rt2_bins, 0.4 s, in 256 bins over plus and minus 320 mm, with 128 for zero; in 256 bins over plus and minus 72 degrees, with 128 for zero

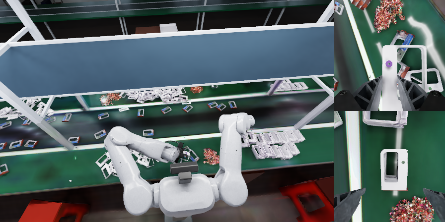R 395 -464 152, 0 0 -100, -100 -5 0, 82. L 320 -58 166, 35 -47 -81, -75 38 -55, 20. Camera -124 74 1224, 62 -4 -78, -9 -100 -2

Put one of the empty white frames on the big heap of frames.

0 128 128 128 128 128 128 0 131 133 126 130 130 132 255
